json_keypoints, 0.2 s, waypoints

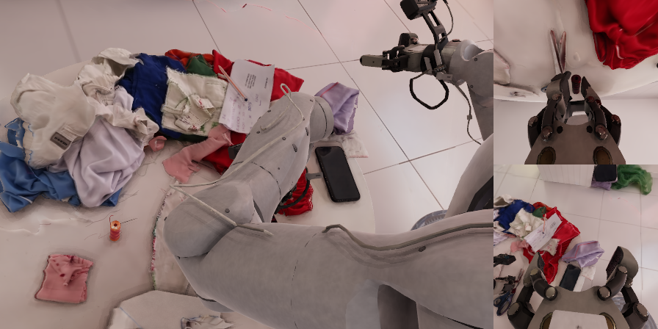R 453 -242 298, 79 13 -60, 16 -99 -1, 121. L 283 41 64, -21 -2 -98, 2 -100 1, 16. Camera 62 462 822, 36 -46 -81, -44 -85 28
{"right": {"points": [357.9, -257.4, 369.6, 441.7, -172.2, 298.4, 463.5, -311.1, 296.8]}, "left": {"points": [308.5, 42.8, 181.1, 283.4, 22.7, 64.0, 282.8, 59.2, 63.6]}}

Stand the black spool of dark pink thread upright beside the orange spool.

{"left": {"points": [286.1, 76.5, 205.1, 277.4, 59.8, 86.1, 278.3, 81.0, 85.0]}}
